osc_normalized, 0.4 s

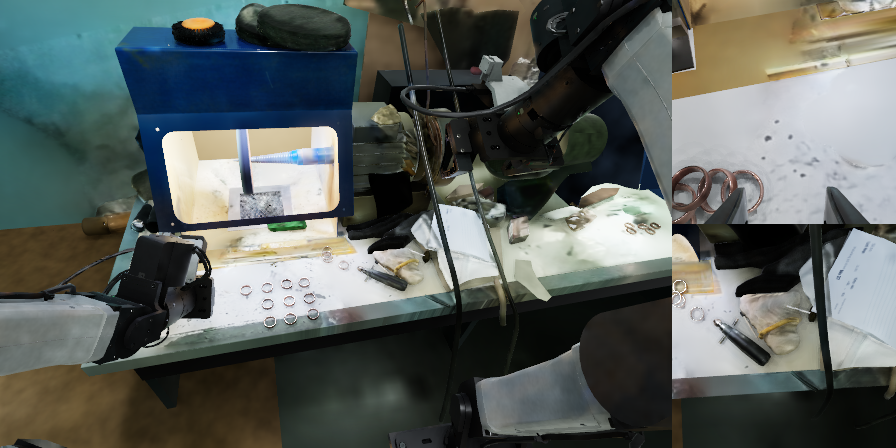R 277 -288 323, 48 2 -88, 1 -100 -1, 98. L 307 156 54, 72 -8 -69, -12 -99 -1, 32. Camera -84 -3 569, 72 -17 -68, -16 -98 8

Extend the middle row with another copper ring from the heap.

[0.000, 0.000, 0.000, 0.000, 0.000, 0.000, -1.00, -0.001, 0.002, -0.002, -0.003, 0.005, 0.000, 0.35]
